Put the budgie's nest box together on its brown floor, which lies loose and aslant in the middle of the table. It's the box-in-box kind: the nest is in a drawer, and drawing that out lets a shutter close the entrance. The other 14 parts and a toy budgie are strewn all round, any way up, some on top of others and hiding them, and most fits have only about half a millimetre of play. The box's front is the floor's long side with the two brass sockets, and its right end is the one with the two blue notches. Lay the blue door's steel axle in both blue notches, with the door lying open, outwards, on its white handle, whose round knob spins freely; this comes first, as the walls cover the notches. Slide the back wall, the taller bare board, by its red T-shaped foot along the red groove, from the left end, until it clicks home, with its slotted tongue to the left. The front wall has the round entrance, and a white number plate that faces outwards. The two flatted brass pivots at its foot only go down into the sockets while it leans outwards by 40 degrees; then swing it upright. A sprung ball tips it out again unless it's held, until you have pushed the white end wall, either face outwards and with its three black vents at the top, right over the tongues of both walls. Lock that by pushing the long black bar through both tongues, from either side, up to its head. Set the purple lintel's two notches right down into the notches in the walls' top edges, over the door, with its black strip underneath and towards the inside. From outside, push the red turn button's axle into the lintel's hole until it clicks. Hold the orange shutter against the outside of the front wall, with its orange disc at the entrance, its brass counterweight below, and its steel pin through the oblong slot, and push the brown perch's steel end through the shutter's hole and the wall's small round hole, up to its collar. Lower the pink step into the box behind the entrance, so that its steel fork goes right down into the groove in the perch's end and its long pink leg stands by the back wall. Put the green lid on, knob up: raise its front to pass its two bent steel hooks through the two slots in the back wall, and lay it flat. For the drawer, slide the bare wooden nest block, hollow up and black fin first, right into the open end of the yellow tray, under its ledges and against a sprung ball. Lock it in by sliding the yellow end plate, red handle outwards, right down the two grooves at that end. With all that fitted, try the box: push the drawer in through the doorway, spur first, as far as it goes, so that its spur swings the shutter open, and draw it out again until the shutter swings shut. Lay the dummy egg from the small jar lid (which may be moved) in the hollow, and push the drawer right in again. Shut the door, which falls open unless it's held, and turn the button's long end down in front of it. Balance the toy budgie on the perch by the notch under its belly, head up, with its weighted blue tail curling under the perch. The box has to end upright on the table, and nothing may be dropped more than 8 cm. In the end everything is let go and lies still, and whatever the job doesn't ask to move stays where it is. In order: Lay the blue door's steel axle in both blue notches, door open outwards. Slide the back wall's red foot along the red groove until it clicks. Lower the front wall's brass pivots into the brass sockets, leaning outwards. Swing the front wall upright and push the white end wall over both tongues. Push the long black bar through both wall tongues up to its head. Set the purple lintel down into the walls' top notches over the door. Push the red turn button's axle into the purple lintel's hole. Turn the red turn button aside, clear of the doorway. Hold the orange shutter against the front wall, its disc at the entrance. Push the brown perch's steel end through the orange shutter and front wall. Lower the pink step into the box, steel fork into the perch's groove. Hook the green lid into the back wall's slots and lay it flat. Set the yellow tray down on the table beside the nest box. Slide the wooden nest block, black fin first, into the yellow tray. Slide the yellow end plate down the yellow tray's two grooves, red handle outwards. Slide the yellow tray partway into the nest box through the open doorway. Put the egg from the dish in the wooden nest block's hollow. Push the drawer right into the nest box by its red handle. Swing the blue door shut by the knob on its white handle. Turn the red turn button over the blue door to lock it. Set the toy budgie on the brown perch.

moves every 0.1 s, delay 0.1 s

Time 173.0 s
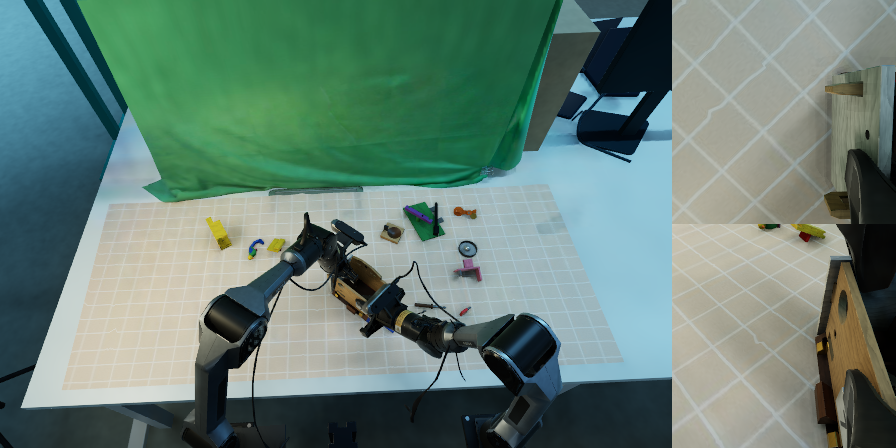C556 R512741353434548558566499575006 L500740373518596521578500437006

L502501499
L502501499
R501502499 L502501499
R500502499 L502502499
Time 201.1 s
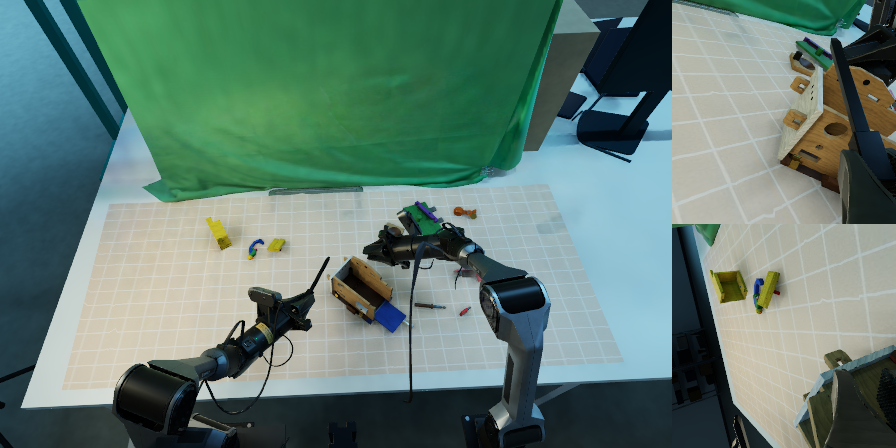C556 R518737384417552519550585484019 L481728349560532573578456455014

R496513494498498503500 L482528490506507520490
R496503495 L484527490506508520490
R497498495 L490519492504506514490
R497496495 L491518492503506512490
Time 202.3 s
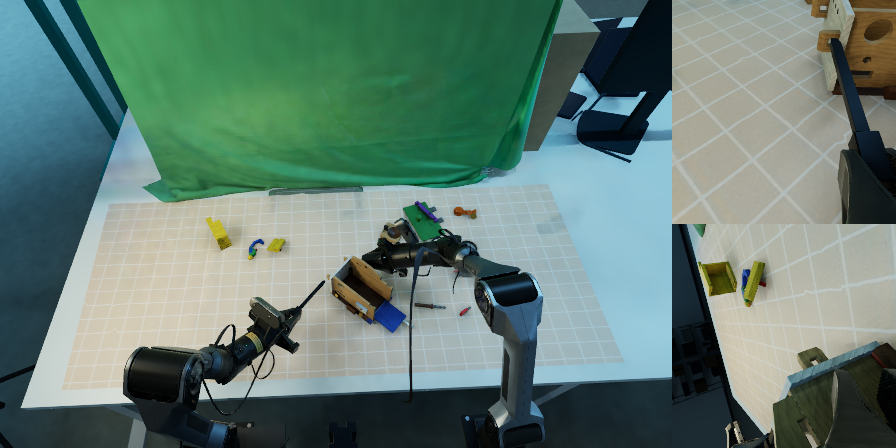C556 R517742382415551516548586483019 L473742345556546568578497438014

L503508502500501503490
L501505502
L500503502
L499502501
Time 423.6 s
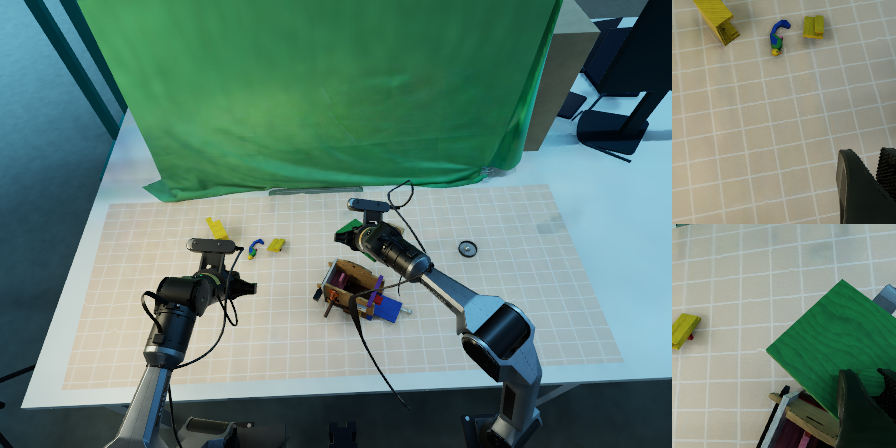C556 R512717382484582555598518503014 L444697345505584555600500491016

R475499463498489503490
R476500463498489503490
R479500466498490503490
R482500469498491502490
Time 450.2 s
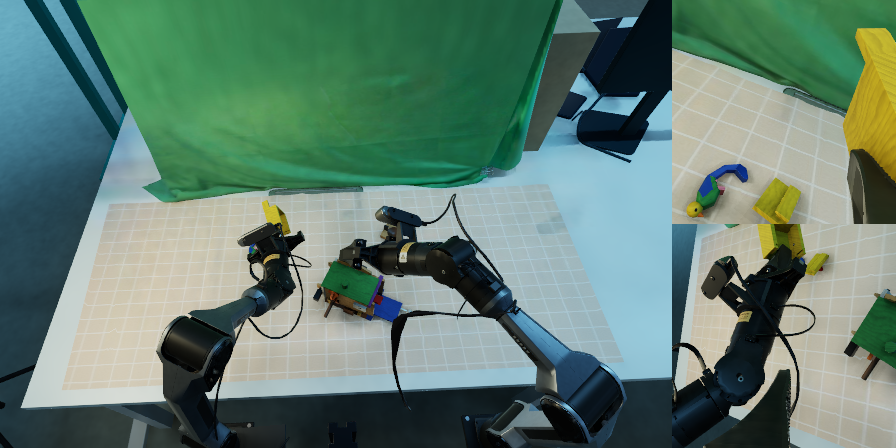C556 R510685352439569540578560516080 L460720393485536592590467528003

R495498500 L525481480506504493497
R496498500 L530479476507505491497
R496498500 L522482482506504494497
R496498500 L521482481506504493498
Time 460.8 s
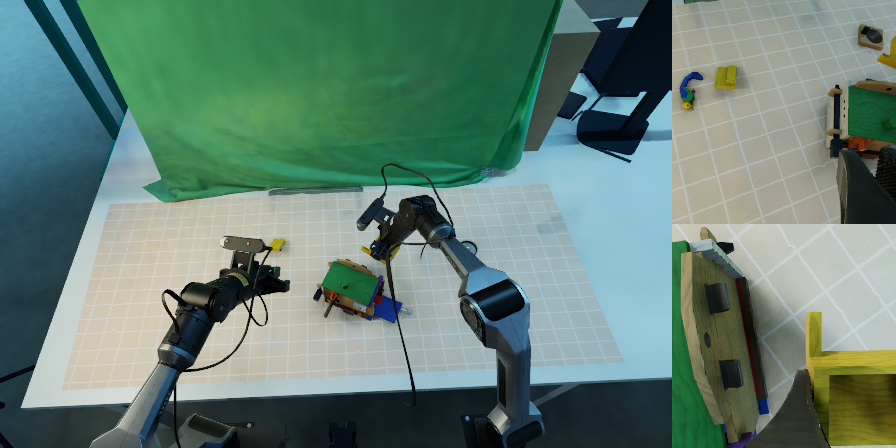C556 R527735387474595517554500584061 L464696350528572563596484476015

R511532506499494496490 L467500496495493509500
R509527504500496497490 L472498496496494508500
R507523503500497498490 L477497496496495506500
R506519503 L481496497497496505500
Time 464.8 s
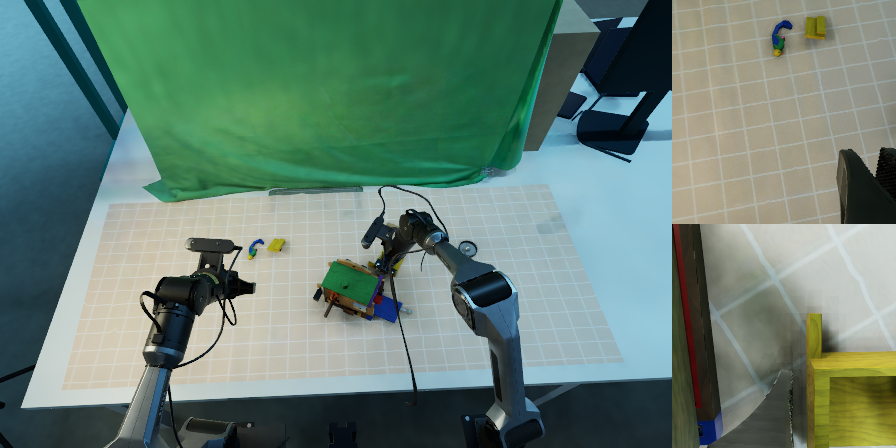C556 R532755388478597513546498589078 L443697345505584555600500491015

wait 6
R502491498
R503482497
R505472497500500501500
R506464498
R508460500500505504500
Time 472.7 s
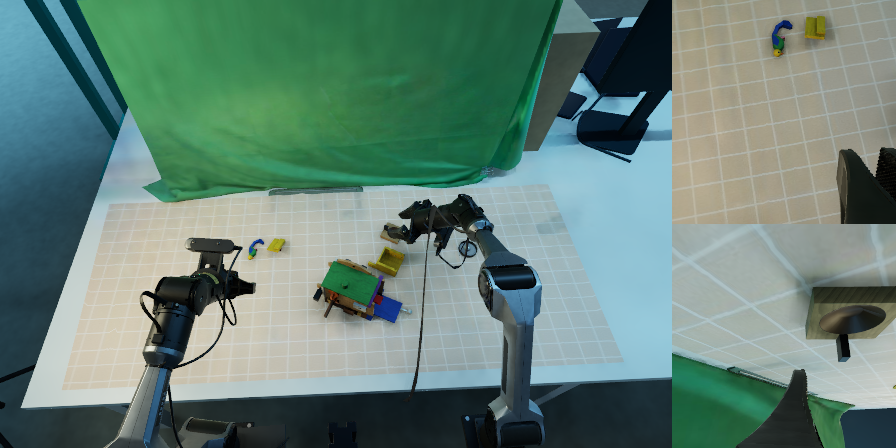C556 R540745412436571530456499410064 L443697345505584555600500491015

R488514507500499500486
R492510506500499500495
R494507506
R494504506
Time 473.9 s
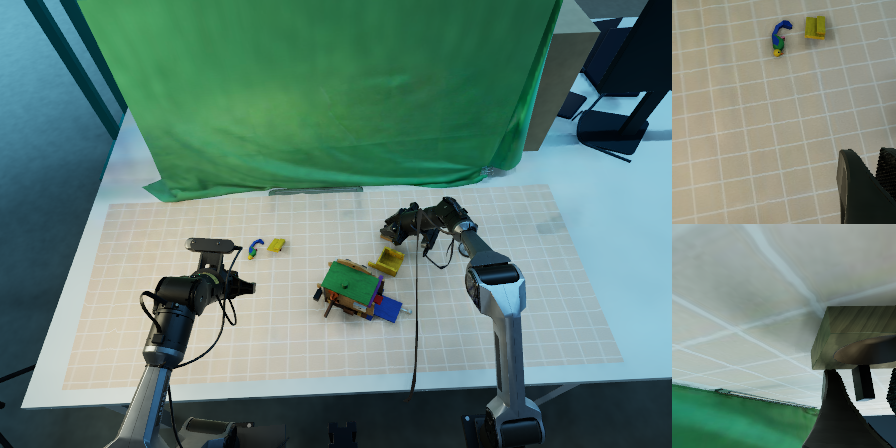C556 R533753415436571529457498410031 L443697345505584555600500491015

hold
hold
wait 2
R501500500500500500470
R501500500500500500470
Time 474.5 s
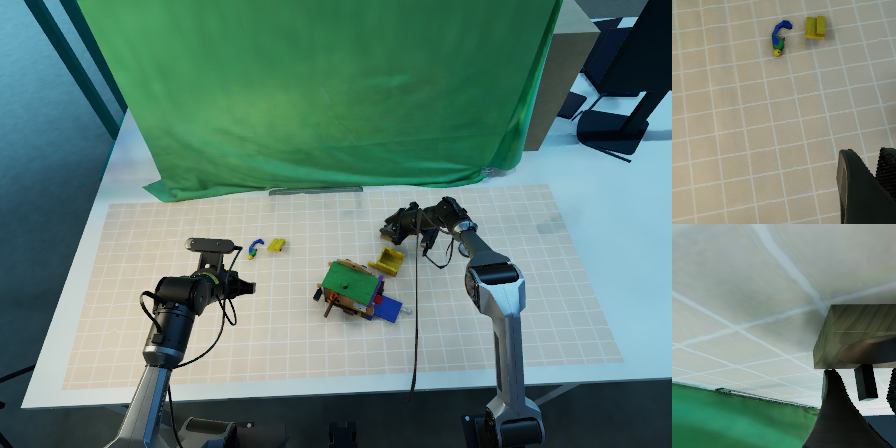C556 R533753416436571529457498410023 L443697345505584555600500491015

R500501500500500500485
R500501499500500500495
R500500499500500500495
R500501499500500500495
R500501499
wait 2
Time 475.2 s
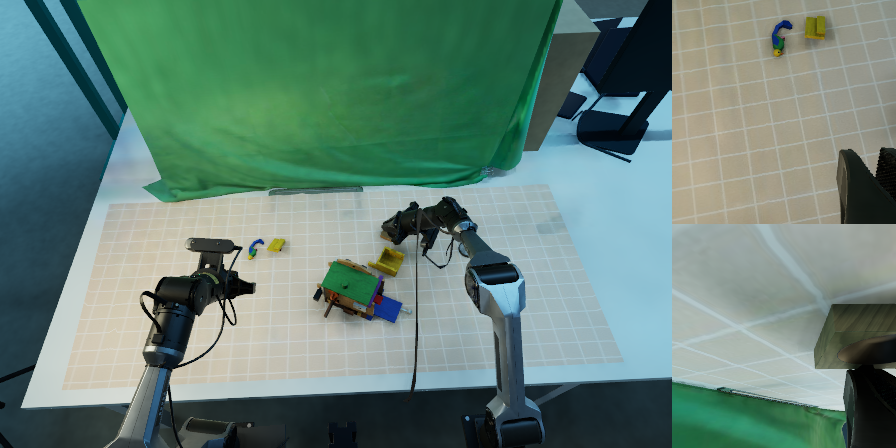C556 R533753416436571529457498410006 L443697345505584555600500491015

hold
R501492499 L508501509498500497485
R501482499501500499495 L515501517496500495485
R503473498 L524503525494500492500
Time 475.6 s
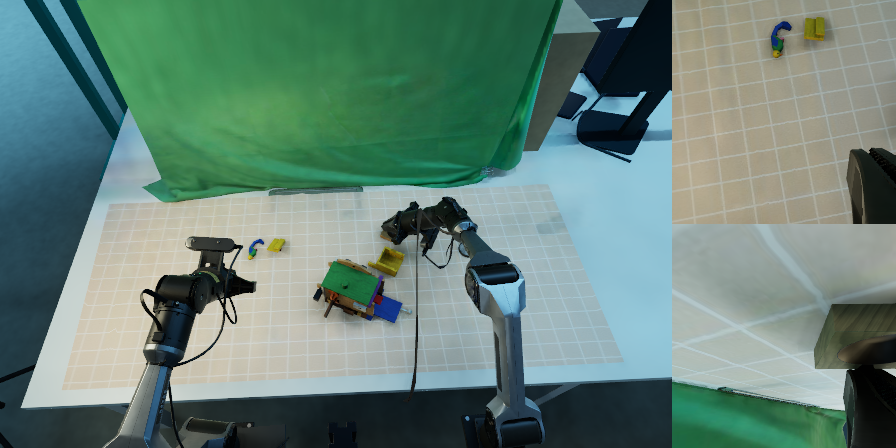C556 R533753416436571529456498410006 L444696347506584554600499491002

R505465498 L530506529493501490500
R504464498 L529507526493501490500
R507466492 L531508526493501490500
R511466488 L532509526493501490500
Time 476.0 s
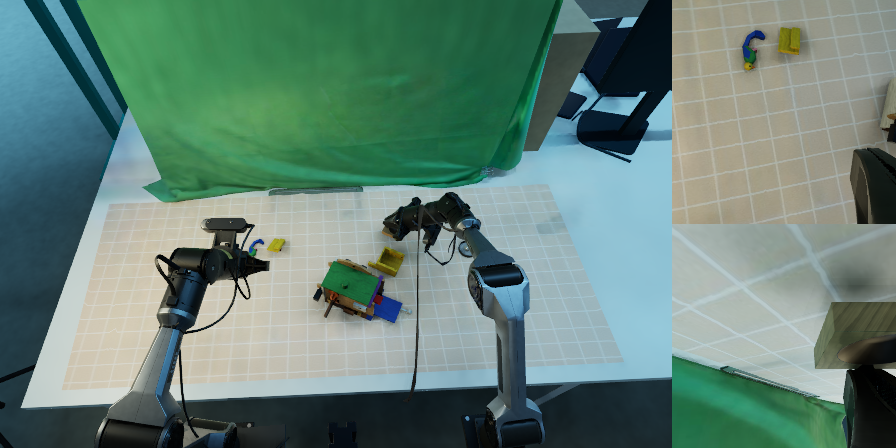C556 R534747415437571530456499410006 L450698356513586550599490491000

R515466484502499500495 L534510527492501490500
R513475489 L525508518494500493500
R513483488 L525510517494500493500
R513489485 L528512518493500492500
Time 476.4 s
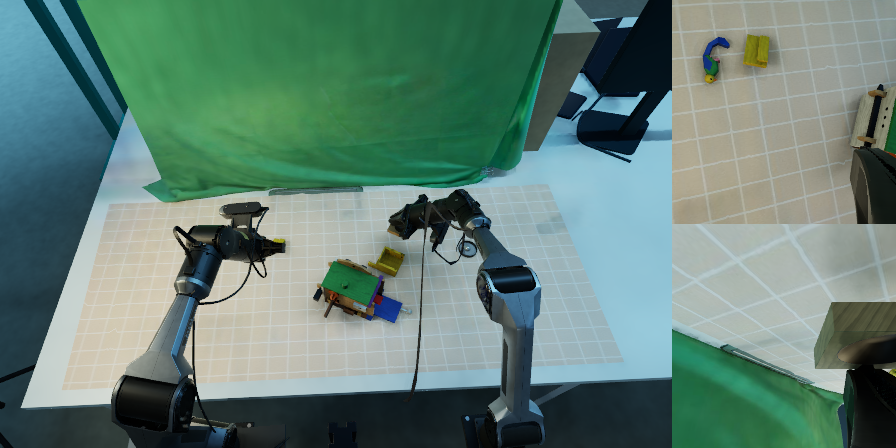C556 R537738411437571530456499410006 L460701366523587543597479492000

R515491482 L533514522492501491500
R511490489 L525511515494501493500
R511490492503499500495 L526512514494501493500
R510492491504499501495 L529514515493500492500
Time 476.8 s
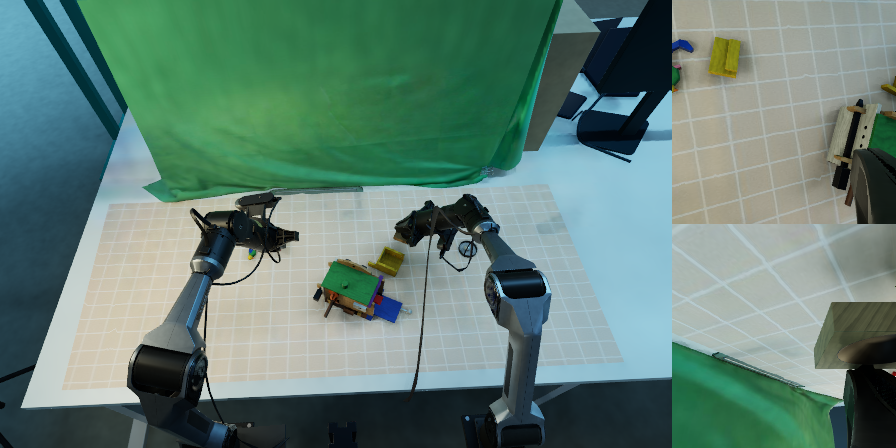C556 R540738406437572528457498410006 L467705373529588538595471493000

R512494488503499501495 L535518519492500491500
R509493493503500501495 L526514512493500494500
R509493495503500500495 L526515511493501494500
R508493495503500500495 L529517513493501493500
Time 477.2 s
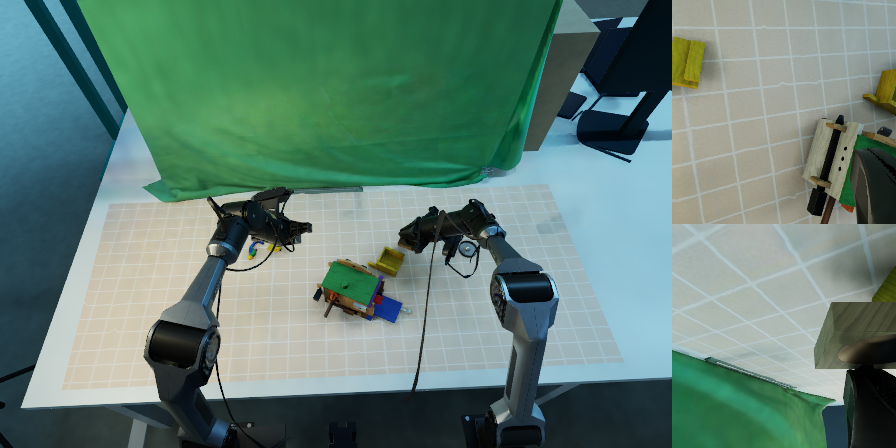C556 R543739401435571527459498409006 L476711380537587532593463496000

R509495493503500500495 L534520515492501492500
R510496492503501500495 L536524514491500491500
R510496491503501500495 L537525513491500492500
R509496492503501500495 L536525511492500492500
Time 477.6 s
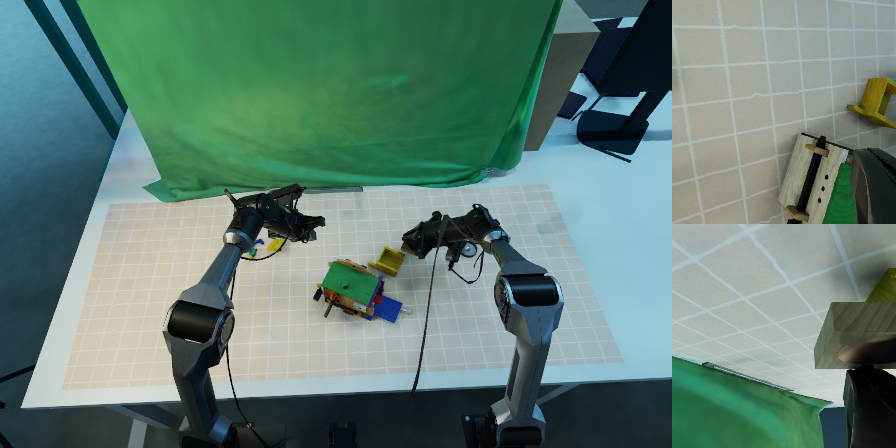C556 R545740397436572528459498409006 L485718386544586526589455499000

R509497492503500501495 L536525510492500492500
R510498491503500501495 L536526509492500492500
R509498492503500500495 L531522508493500493500
R509499490503501500495 L530522506493500493500
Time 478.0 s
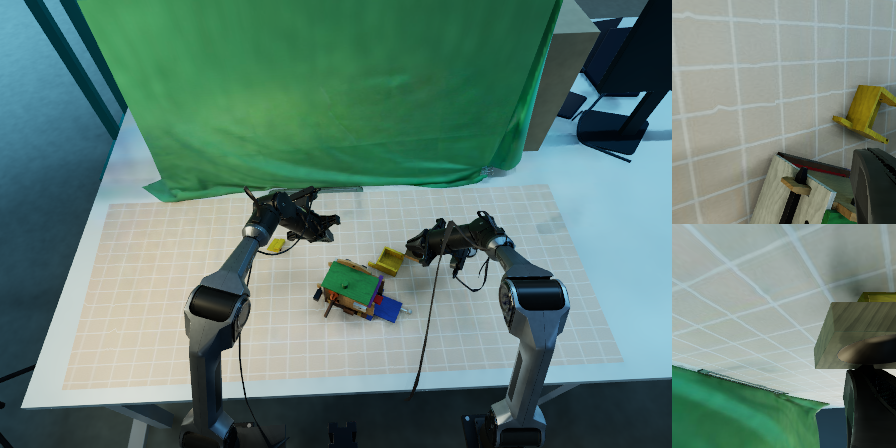C556 R547742393435571528459498409006 L495728390551584518585448503000

R508500488503501500495 L531523505493500493500
R508503485503501500495 L531523503494500494500
R508505484503501500495 L529522501494500494500
R505507485503501500495 L526519501495500495500
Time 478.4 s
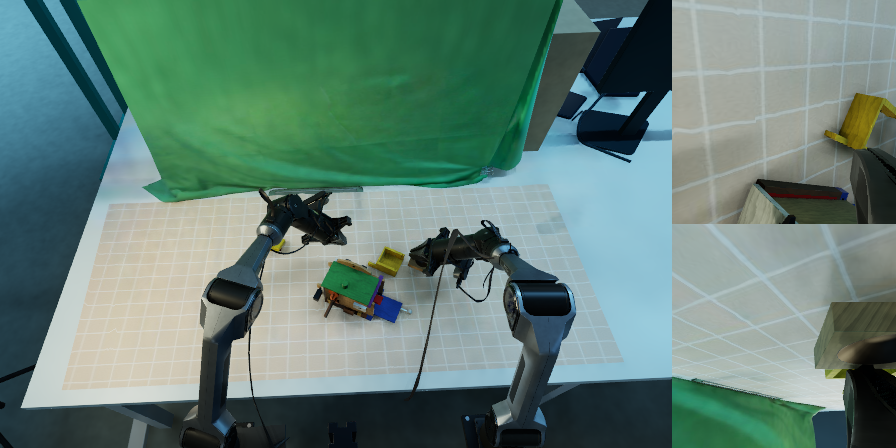C556 R549745388436571528458498409006 L502735393556582513582443507000

R501507487 L523516501496499495500
R496508493 L521514500496499496500
R491508497 L520513499497500496500
R486506503 L520513499497500497500
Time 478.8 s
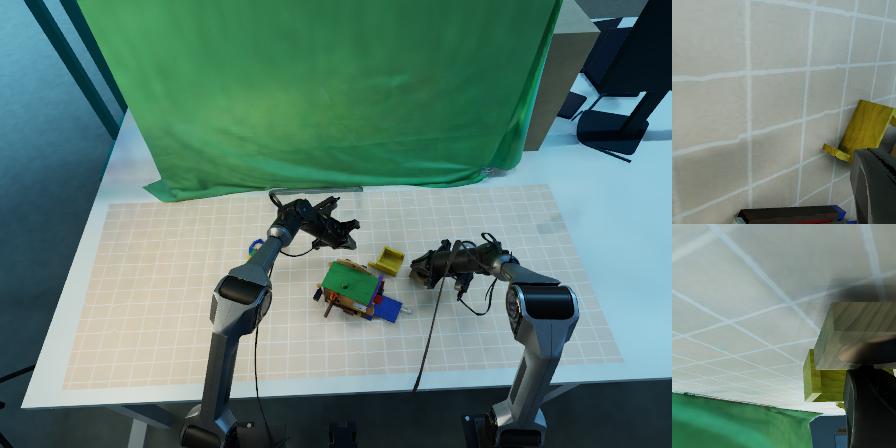C556 R550750382436571530457499410006 L509743394560579509579439511000

R482506506501499500495 L520512498497500497500
R487504505 L519512498497500497500
R493500505 L517510497497500497500
R497496506 L515508497498500498500
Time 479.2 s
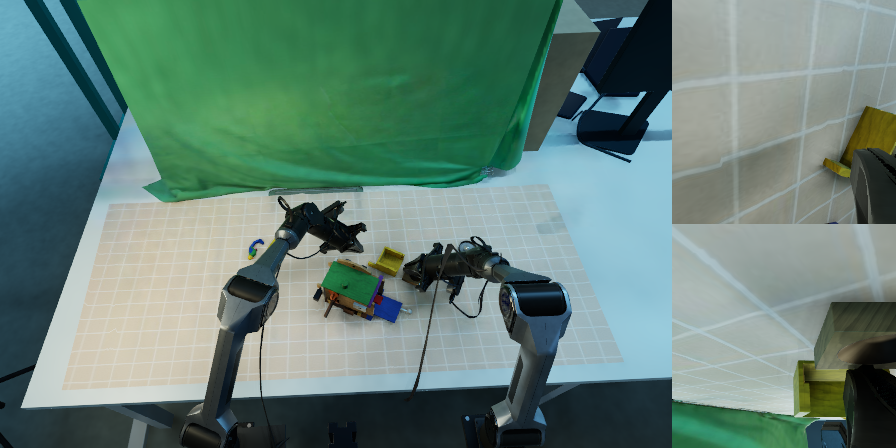C556 R545753381437572529458500409006 L514748394562578507577438513000

R499495506 L511504498
R500495506 L510502498
R500495506 L510502497500500498500
R499496505 L511503497
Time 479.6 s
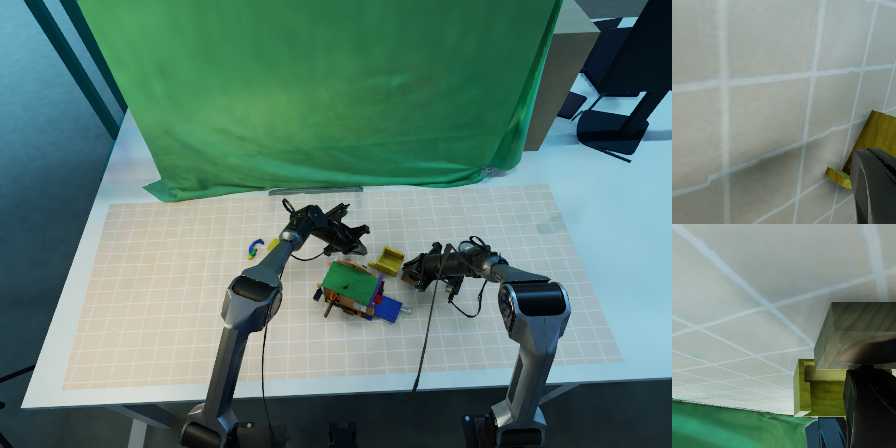C556 R545753382437572529458500409006 L516750394563578506576437514000

R499497503 L512504496
L511506495499500499500
L509504496
L507502496
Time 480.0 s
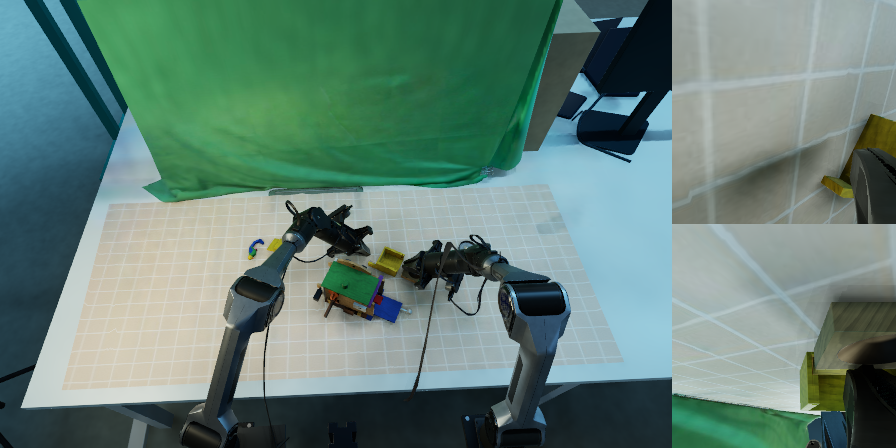C556 R545752383436571530458501409006 L519752394564577506575436515000

L505500497
L504499497
L504499497
L504499497
L504499497
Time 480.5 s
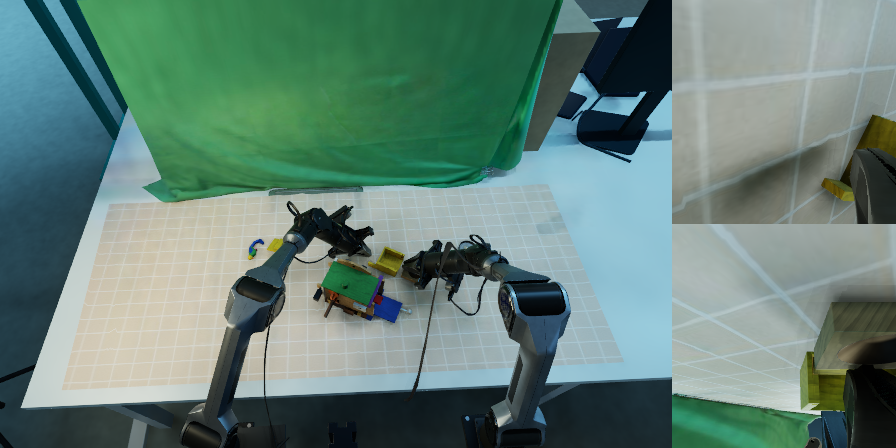C556 R545752383436571530458501409006 L520752393564577506575436515000

L502500498
hold
hold
hold
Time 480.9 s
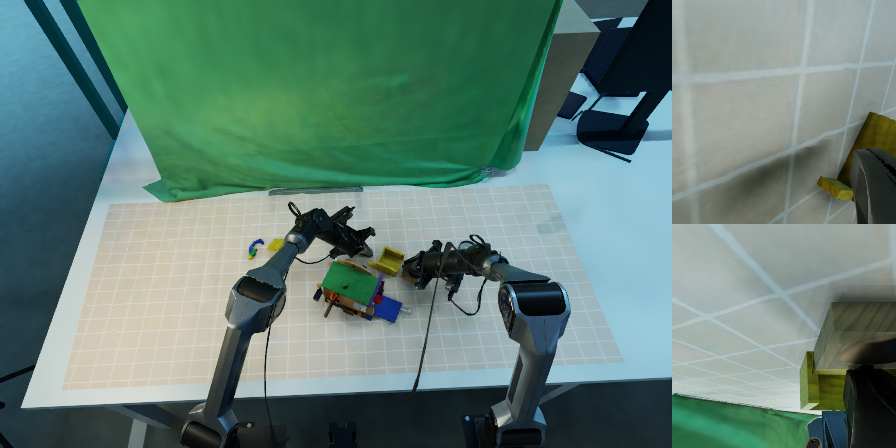C556 R545752383436571530458501409006 L521752393564576506575436515000

R497501500 L504503499
R495501501499501500495 L507505499
R495501502 L508506498
R495500503 L508506499500501499500
R497501503 L507505500
R498501504 L507505500
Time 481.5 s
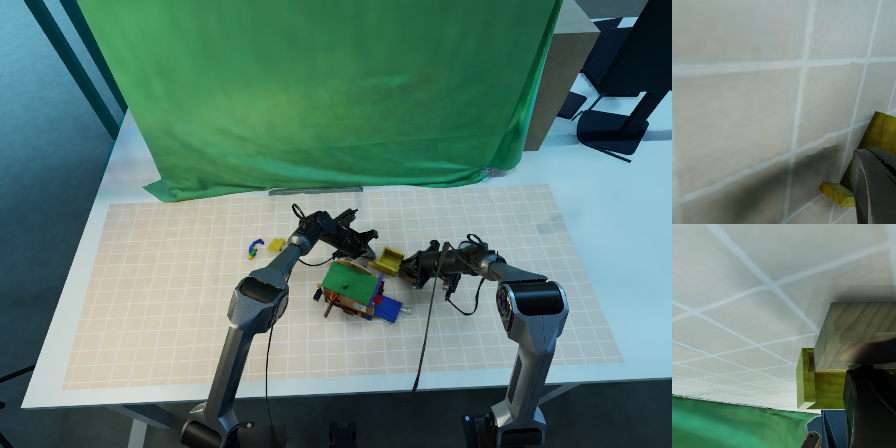C556 R543752383436571529458499409006 L523754392564576505575436516000

R499502503 L506503501
R500502503 L507501500
R502502502 L507500499
R502501503 L505499500
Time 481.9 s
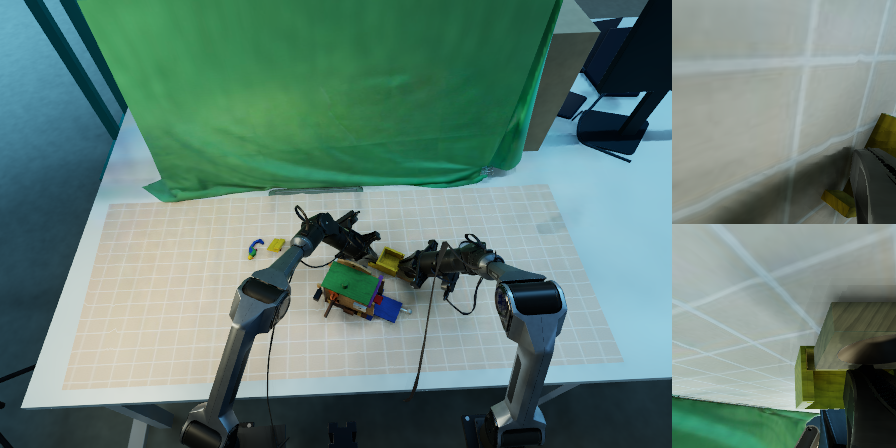C556 R542752383435571529458499409006 L524755391565576505575435516000

R502501503 L503499501
R502501503 L501499501
R502501502 L501499502
L501499502
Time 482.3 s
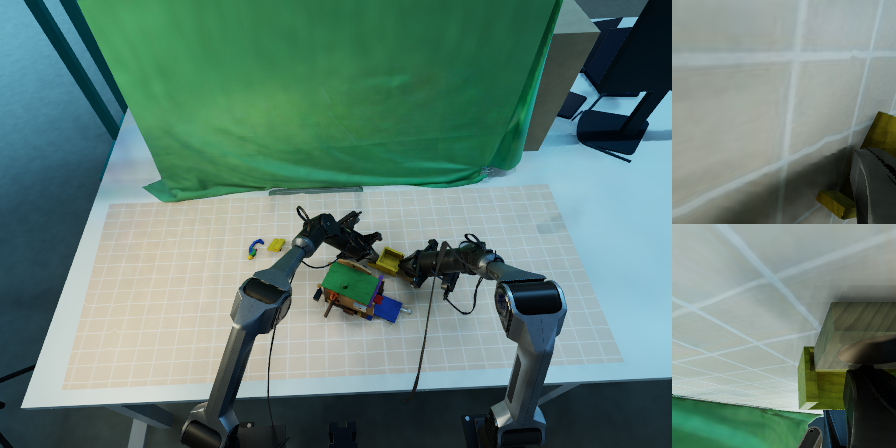C556 R542752384436571530457499410006 L525755391565576505575435515000

L501499502
hold
hold
hold
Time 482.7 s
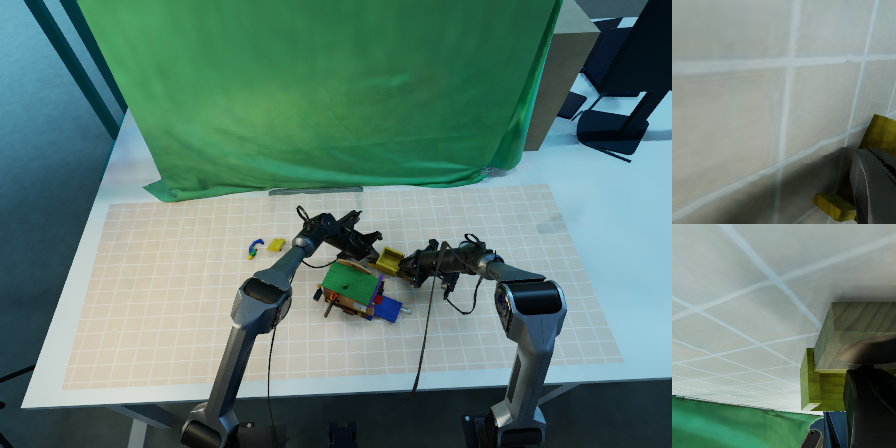C556 R543752384437571530457500410006 L526755392565576505575435515000

hold
R500501500501501501495
hold
R499502499
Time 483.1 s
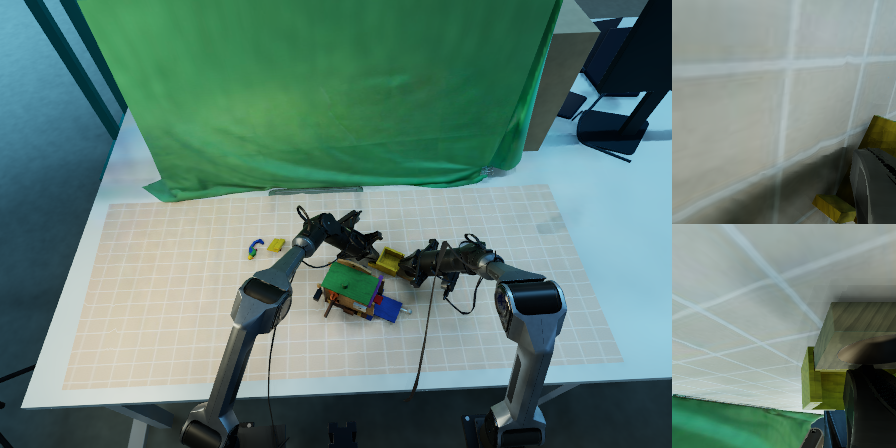C556 R543752385436571531456500410006 L526755392565576506575435515000

R498503498
R498502498
R497502498
R498501499
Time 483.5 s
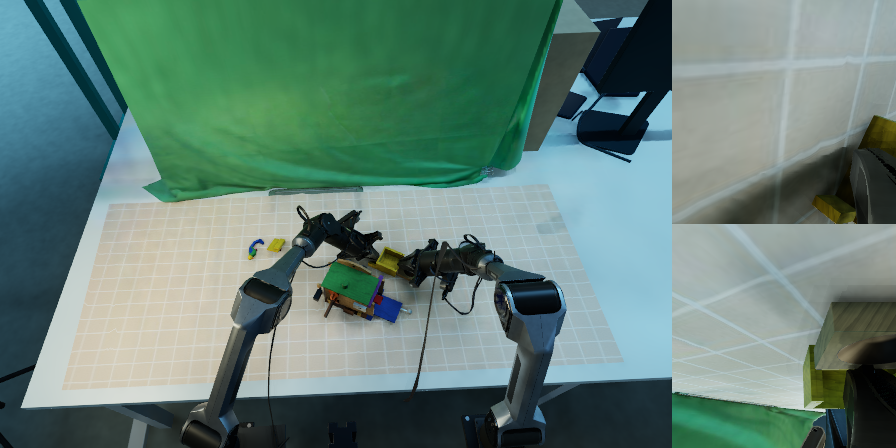C556 R542752385436570532456500410006 L526755392565576506575435515000

R498501500
hold
R498501501
R498501501
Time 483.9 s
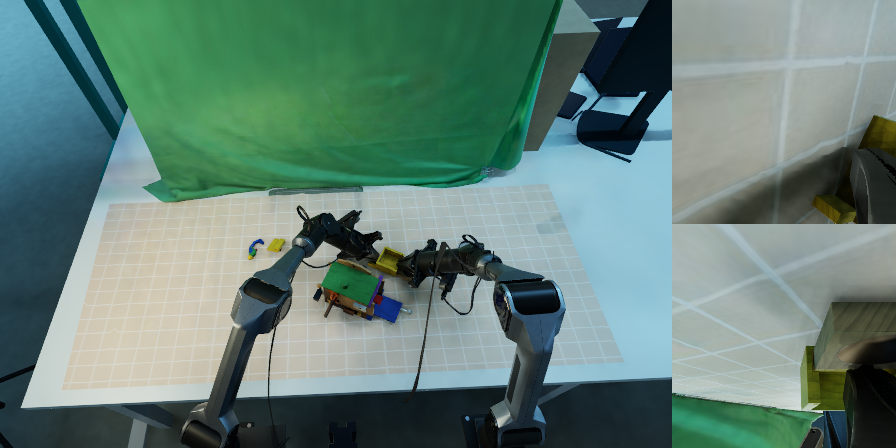C556 R542752385436571531456500410006 L526755392565576506575435515000

R497500501
R497500501
R497499502
R497500502
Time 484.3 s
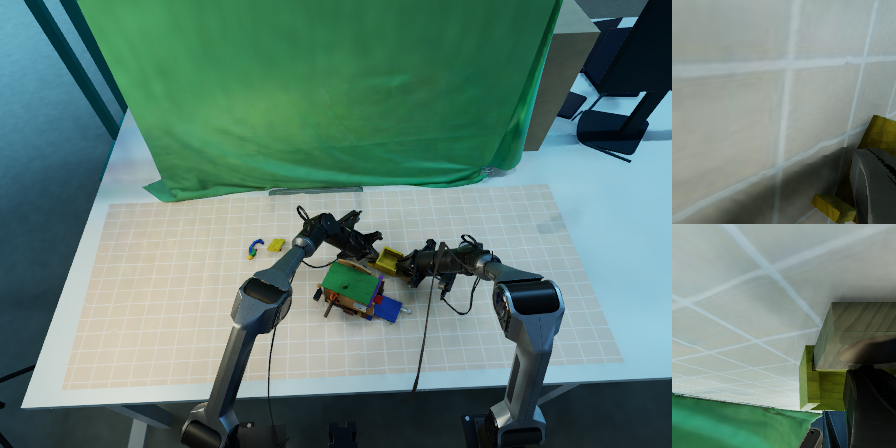C556 R541752385436571531456500410006 L526755392565576506575435515000

R497500502
R498500502
hold
hold
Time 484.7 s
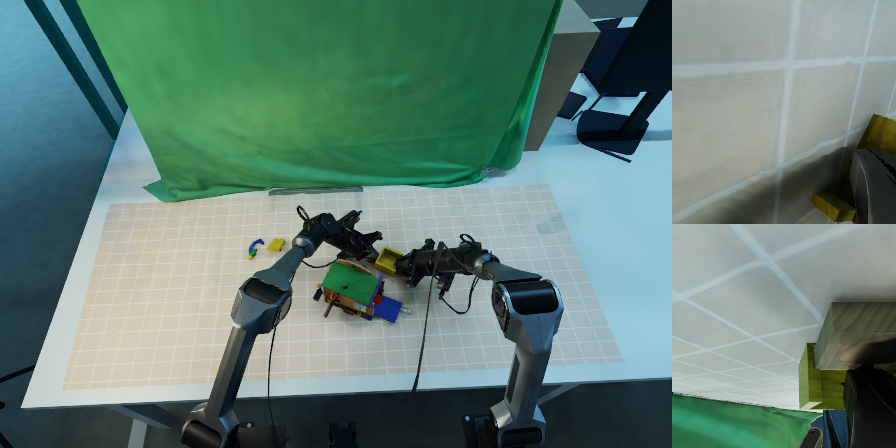C556 R540752385436571531456500410006 L526755392565576506575435515000

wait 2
R500500500500502500495
R501501500500503500495
R496500502500503500495
R493501504
R489501506
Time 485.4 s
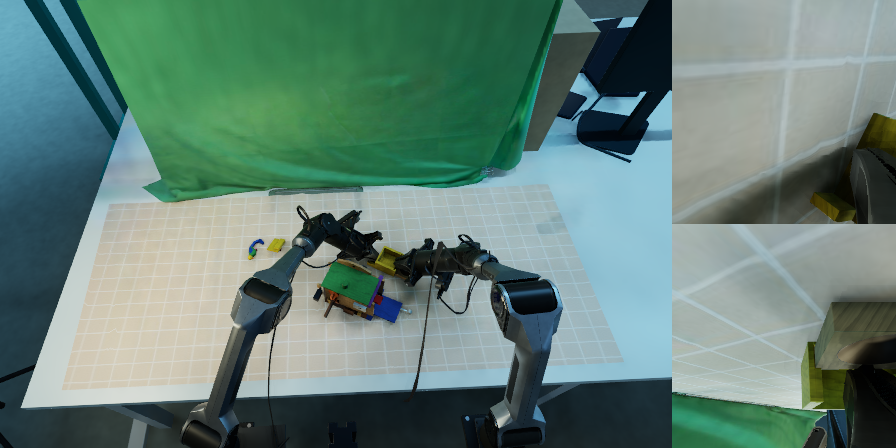C556 R540752386437570532455500411006 L526755392565576506575435515000

R486501508
R485501508
R486501507
R487501505 L502500497
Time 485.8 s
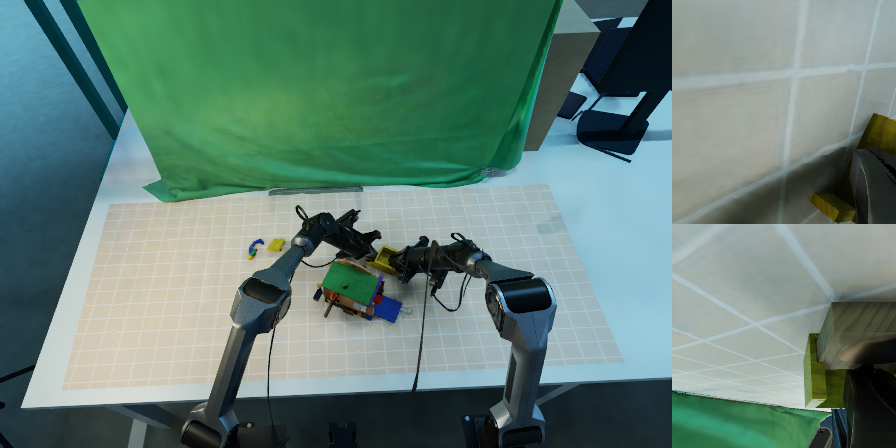C556 R536752388437570534453500412006 L525755393565576507574435515000

R491501503 L503500497
R491501502 L503500497
R490501503 L503500497
R488501504 L503500497
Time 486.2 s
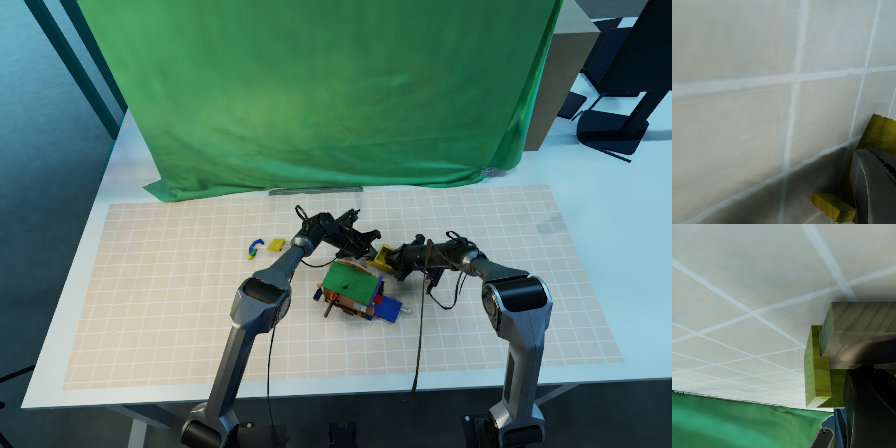C556 R534752389438570534452500412006 L525755393565576507574435515000

R489501504 L502500497
R492501502 L502500497
R494501500 L501500498
R496501499 L501500498
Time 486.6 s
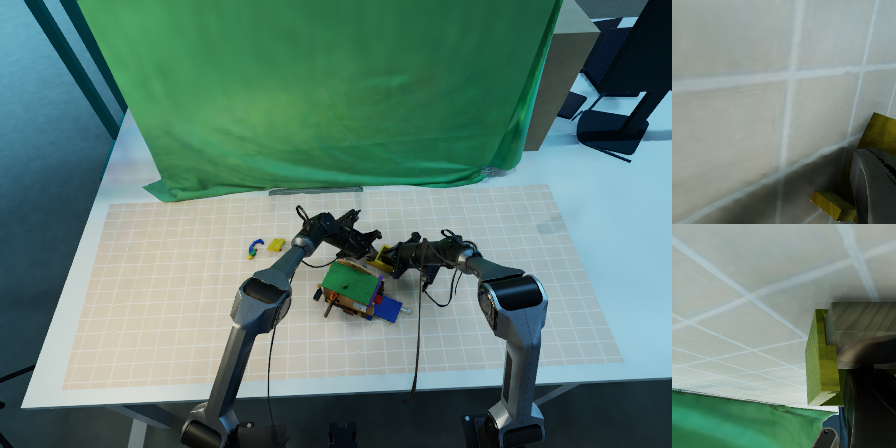C556 R531752391438570534453500412006 L525755393565576507574435515000

R497501498
R497501498
R497501498
R497501498
R498501498
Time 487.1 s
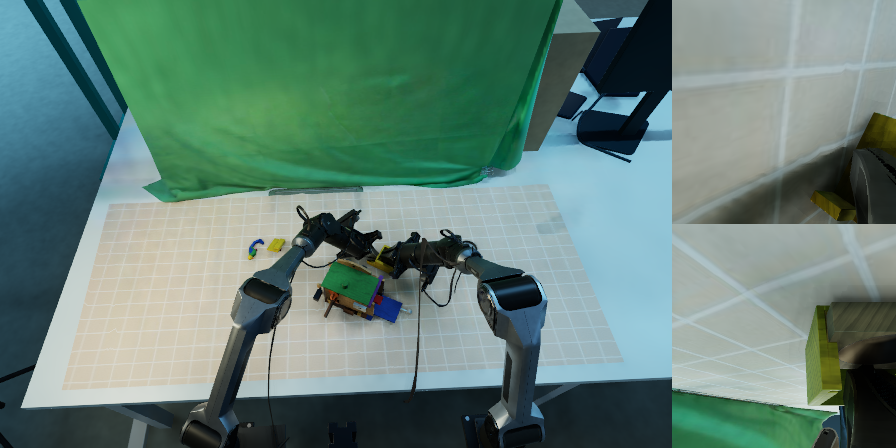C556 R531752391438570534453500412006 L525755393565576507574435515000

R498501499
R498501499
R499501499
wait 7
R499501499500500500514
R499501499500500500511
R500500499500500500507
R503500500 L498500502
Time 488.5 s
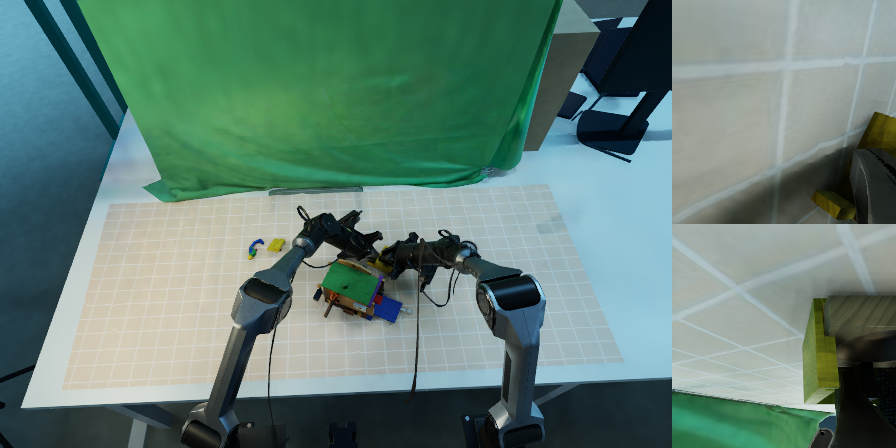C556 R530752391437571533454500411017 L526755392565576506575435515000

R502500500 L498500502
R502500500 L498500502
R502500500 L498500502
R502500500 L499500502
R502500500 L499500502
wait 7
R501491499 L494498506
R501482498501501500500 L489496511500499501500
R502472498502500500500 L484491519
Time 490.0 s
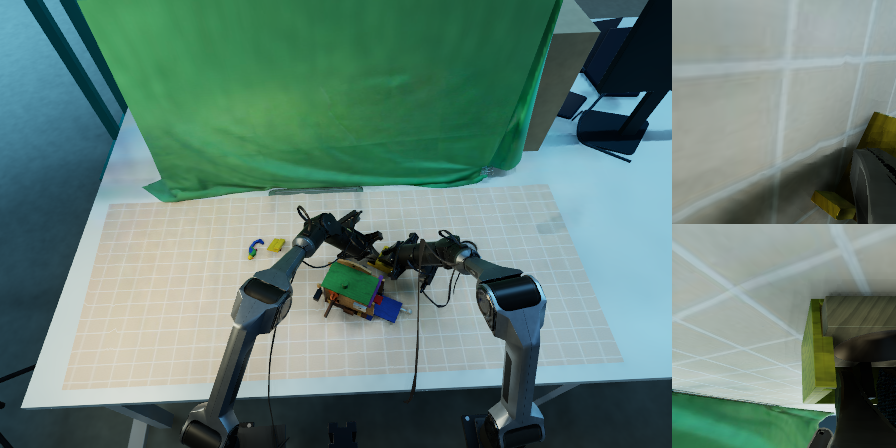C556 R530752390438571533454500411017 L526755392565576505575435514000

R501464500503500500500 L480487524501498501500
R501462498506496499500 L473484529504495502500
R501463497508492497500 L470483532506493503500
R500470498508492497500 L475486527506494503500
